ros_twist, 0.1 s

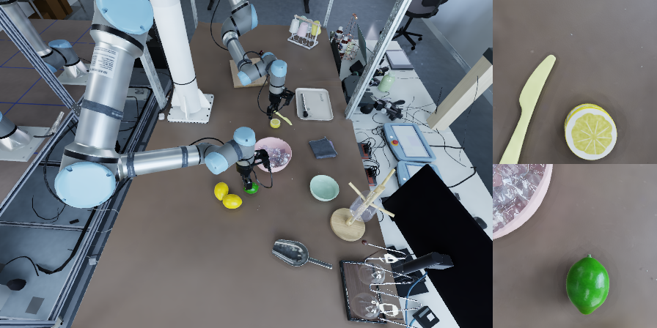R 379 -592 101, 0 0 -100, 32 -95 0, 76. L 513 -97 65, 0 0 -100, -43 -90 0, 78. Camera 421 -1127 1002, -4 57 -82, 100 7 0

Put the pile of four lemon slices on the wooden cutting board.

right_twist: {linear: {x: 0.000, y: 0.000, z: 0.000}, angular: {x: 0.00, y: 0.00, z: 0.00}}
right_gripper: {position: 0.076}
left_twist: {linear: {x: 0.000, y: 0.000, z: 0.000}, angular: {x: 0.00, y: 0.00, z: 0.00}}
left_gripper: {position: 0.078}
